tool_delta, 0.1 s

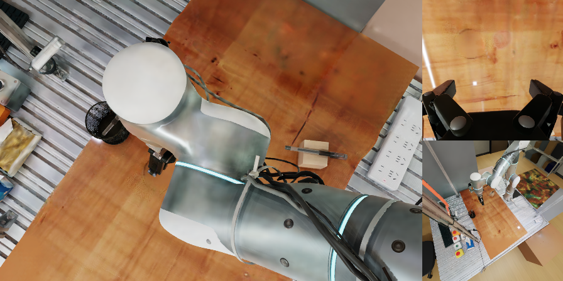R -71 892 153, 1 100 0, 56 0 83, 93. Camera 1069, 0 98 18, 100 0 0

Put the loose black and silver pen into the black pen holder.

R493508504499499498500
